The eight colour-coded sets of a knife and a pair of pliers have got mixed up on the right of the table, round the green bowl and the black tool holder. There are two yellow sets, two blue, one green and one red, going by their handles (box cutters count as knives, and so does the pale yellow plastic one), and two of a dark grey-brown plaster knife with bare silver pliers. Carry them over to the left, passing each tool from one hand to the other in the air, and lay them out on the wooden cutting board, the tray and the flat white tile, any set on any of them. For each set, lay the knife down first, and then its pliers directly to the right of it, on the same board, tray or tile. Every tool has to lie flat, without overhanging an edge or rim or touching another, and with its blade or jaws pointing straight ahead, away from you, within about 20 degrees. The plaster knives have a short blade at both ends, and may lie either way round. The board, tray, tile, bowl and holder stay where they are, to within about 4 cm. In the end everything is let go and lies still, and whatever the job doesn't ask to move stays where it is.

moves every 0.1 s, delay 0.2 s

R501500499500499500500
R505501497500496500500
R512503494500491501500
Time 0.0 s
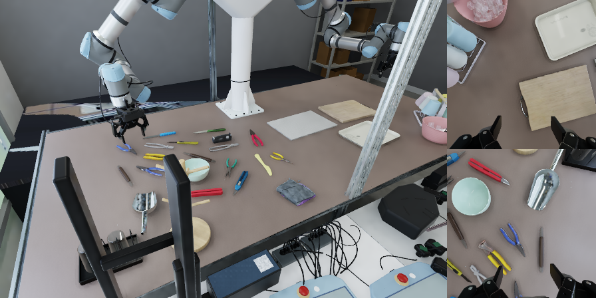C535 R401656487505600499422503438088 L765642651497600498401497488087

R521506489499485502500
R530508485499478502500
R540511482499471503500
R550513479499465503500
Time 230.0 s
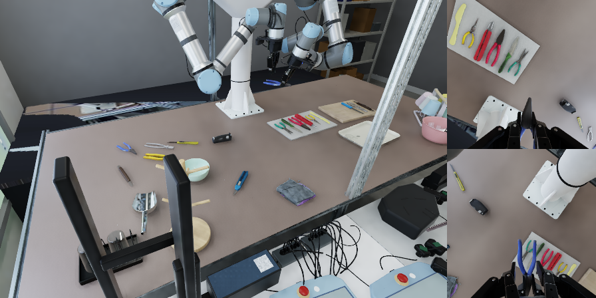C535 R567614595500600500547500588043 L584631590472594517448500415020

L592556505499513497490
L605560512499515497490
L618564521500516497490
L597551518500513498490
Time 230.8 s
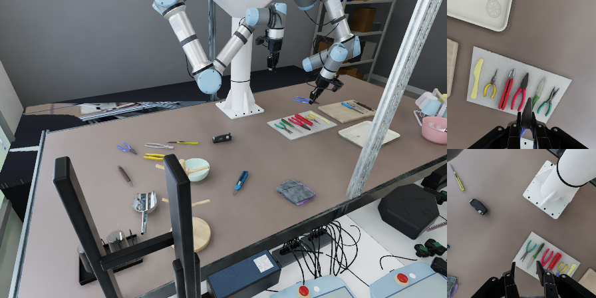C535 R567614595500600500547500588043 L632659594480596522429501429020

L587535537501511500490
L602539550501513500490
L613541564502515501490
L593533554501512501490
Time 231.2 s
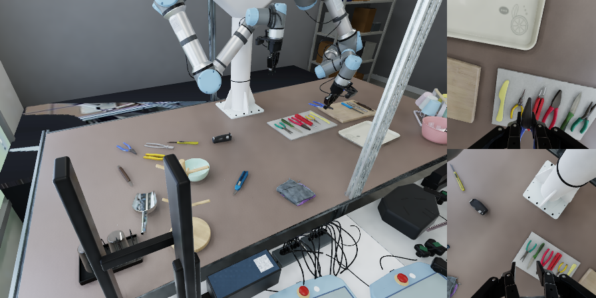C535 R567614595500600500547500588043 L659671603484596524421502438020

L602534566502513501490
L603532575502514502490
L581524561502511501490
L582523568502511502490
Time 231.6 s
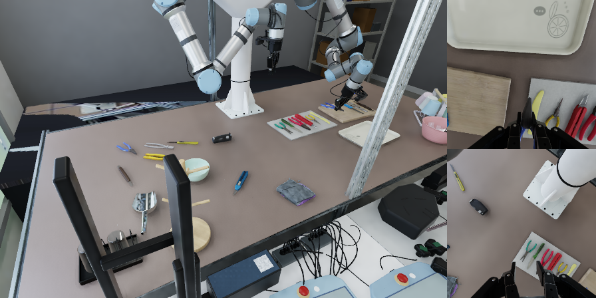C535 R567615595500600500547500588043 L683679616486595527415502447020

L577521570502511502490
L573519571502510502490
L564516565501509502490
L549512552501507502490
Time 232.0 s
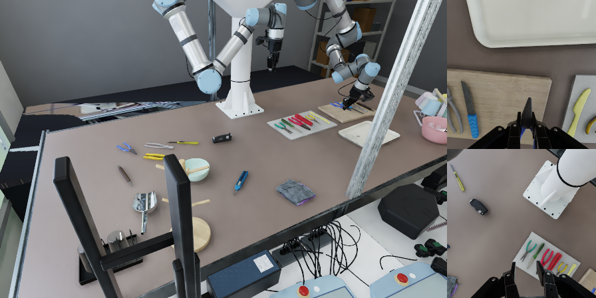C535 R567615595500600500547500588043 L703685632487594530410501456020

L532507535500505501490
L519504521
L510502511
L506501505
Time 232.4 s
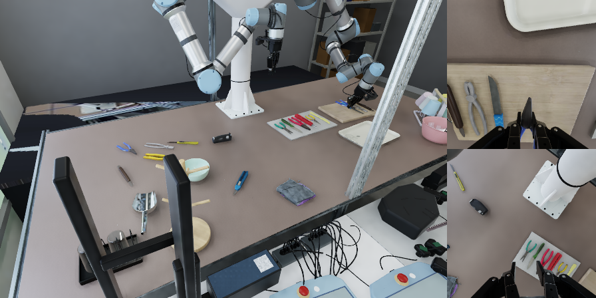C535 R567615595500600500547500588043 L716688645487594532408500462020

L503501503
L502500501
hold
hold
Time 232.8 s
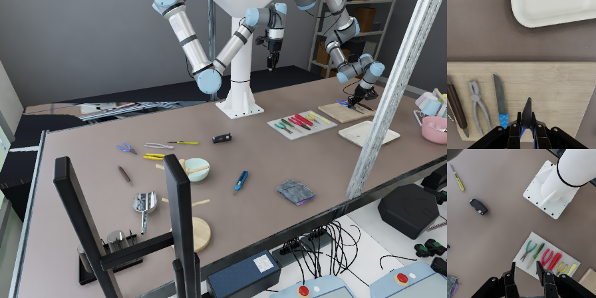C535 R567615595500600500547500588043 L718689647488594532407500463020

hold
R499504498
R495514491
R488528481500501500500
R478545468500502500500
R466562456500503501500
R452576444499504501500
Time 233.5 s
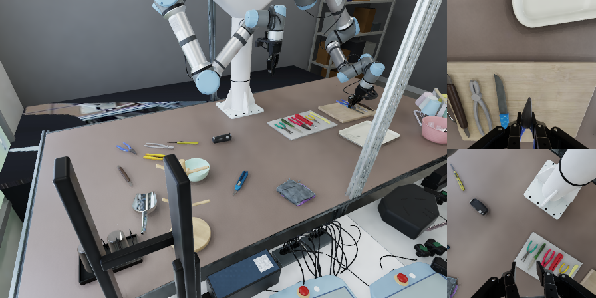C535 R566618593500600500548500588043 L718689647488594532407500463020

R437586434499505501500
R447568446499504501500
R434570441499505501500
R421570438499506501500
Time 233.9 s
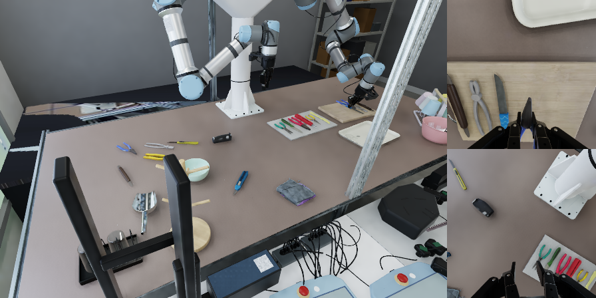C535 R556635581499600499550501586043 L718689647488594532407500463020

R402573431499506501500
R419557445499505500500
R407554444499505500500
R397548446499506500500
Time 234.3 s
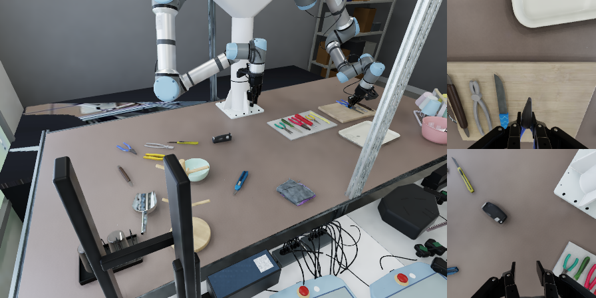C535 R538652567498600498554502584043 L718689647488594532407500463020

R384545446499506500500
R406533459499505500500
R402527463500505500500
R403520468500505500500
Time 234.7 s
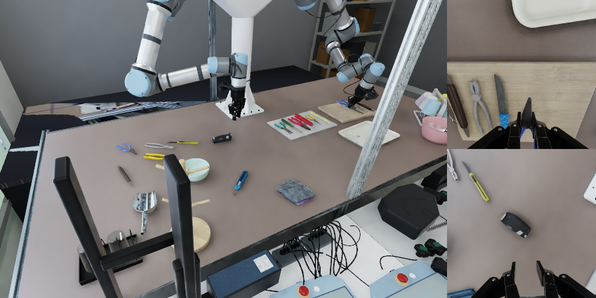C535 R514665554498600497558503581043 L718689647488594532407500463020

R402516471500505500500
R406511475500505500500
R419507481499504500500
R439503487
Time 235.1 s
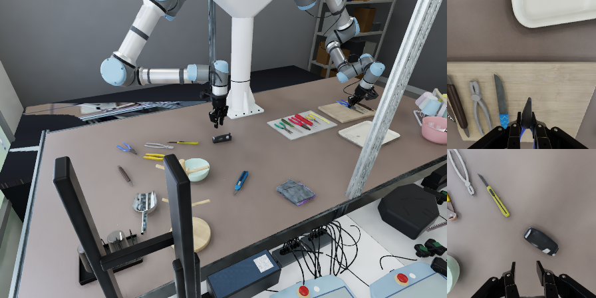C535 R490671545498600497561504579043 L718689647488594532407500463020

R461501492
R478500496
R489500498
R495499500
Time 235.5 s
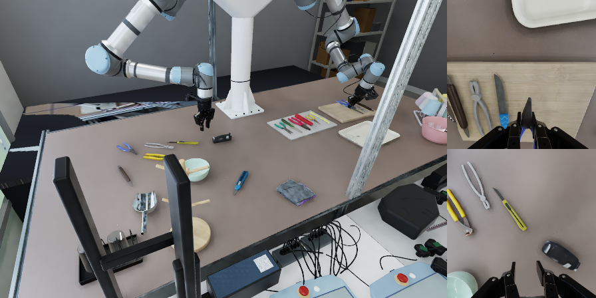C535 R474672542497600497563504577043 L718689647488594532407500463020

R498499500
hold
hold
hold
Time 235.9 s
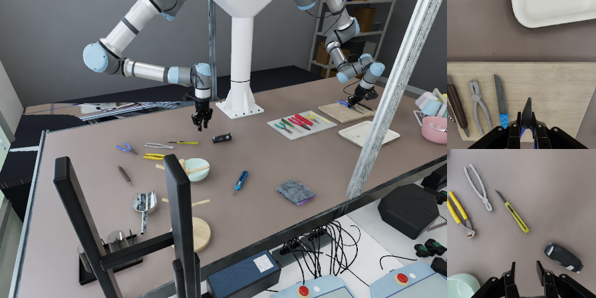C535 R472672542497600497564504577043 L718689647488594532407500463020

R496503493
R482511474499501501500
R460522447499503503500
R430534416498505504500
R437530426498505503500
R410535409498506503500
R429526432498505502500
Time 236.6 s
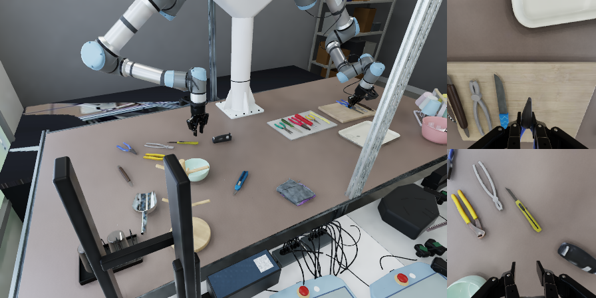C535 R464676531496600496565506576043 L718689647488594532407500463020

R399529419499506503500
R419522439499505502500
R387525429499507502500
R411519447499505501500
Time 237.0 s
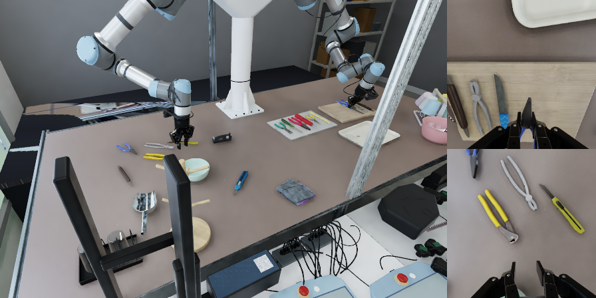C535 R445683512493600494568509573043 L718689647488594532407500463020

R381521443500507500500
R407516460500505500500
R384518461500507499500
R374518468500507499500
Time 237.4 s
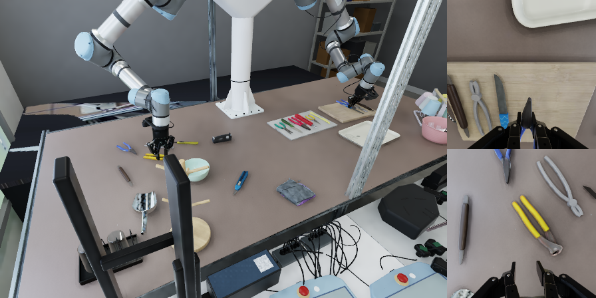C535 R421688497492599494572510569043 L718689647488594532407500463020

R397514477500506499500
R400513484500506499500
R422510491500504499500
R446508496500503499500
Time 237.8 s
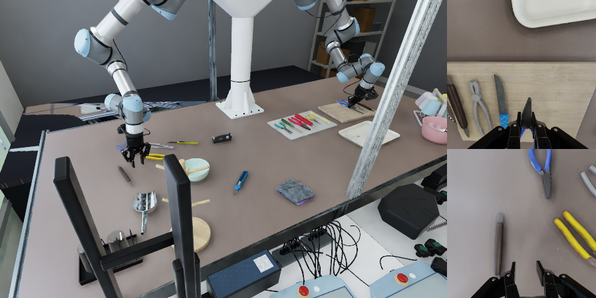C535 R394692489492600494575510565043 L718689647488594532407500463020

R466505498
R481503500
R491502500
R495501500
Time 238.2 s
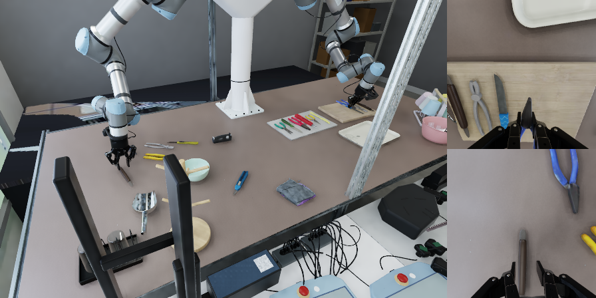C535 R379694488493600494577509563043 L718689647488594532407500463020

R497501500
R498501500
hold
hold
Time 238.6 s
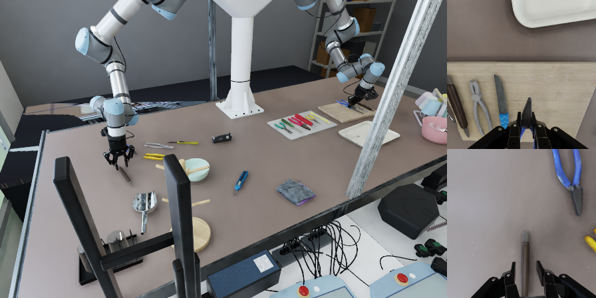C535 R377694488493600494578509563043 L718689647488594532407500463020

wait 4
R501504500500501500500 L501506500500499500490
R501508499500503500500 L502512499500498500490
R500512498500504500500 L502518498
R500512498500504500500 L502518497500498501490
R500512498 L501517497
R500512499 L500515498
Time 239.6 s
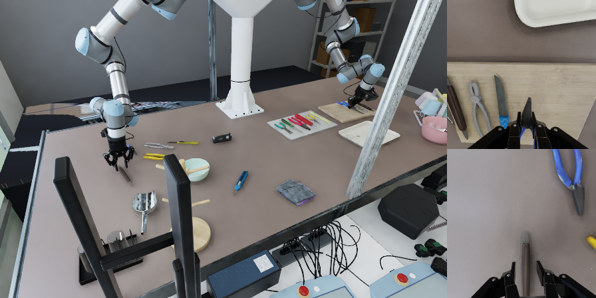C535 R377696488493600495579509561043 L718691647487594531408500462020

R500510499 L500512499
R501509500 L499509499
R501506500500500500460 L499506499500500500514
R501503500500500500460 L499504499500500500510
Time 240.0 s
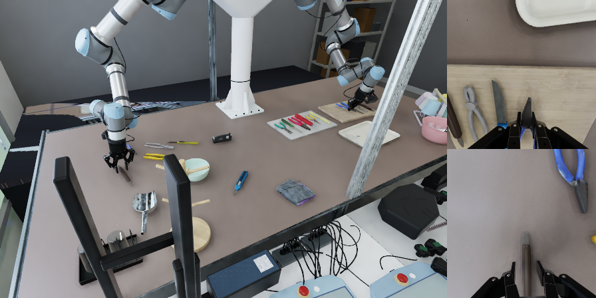C535 R377699487493600495580509560043 L719694647487594531408500461020

R501502500500500500460 L499502499500500500510
L500501499500500500510
R500501500500500500474 L500501499500500500509
R500500500500500500482
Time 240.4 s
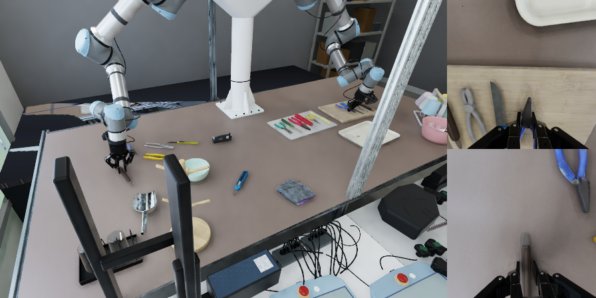C535 R377700487493600495580509560022 L719695647486594531408500461027

R500497500500500500482 L500498500
R500494500500500500482 L500495500
R500483500 L500484500
R500473500 L500473499
